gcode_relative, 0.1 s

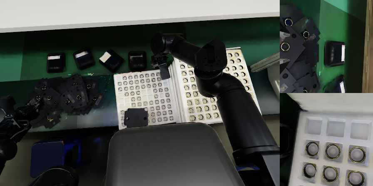R 509 -114 15, 11 -6 -99, -17 98 -8, 44. L 304 556 125, 71 4 -70, 6 -100 0, 40. Camera 155 25 870, 20 -1 -98, -7 -100 0

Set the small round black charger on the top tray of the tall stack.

T1 G91 G1 X0.7 Y0.5 Z0.5 A0.2 B0.2 C0.1 S29.9
T2 G91 G1 X0.0 Y0.0 Z0.0 A0.0 B0.0 C0.0 S40.0
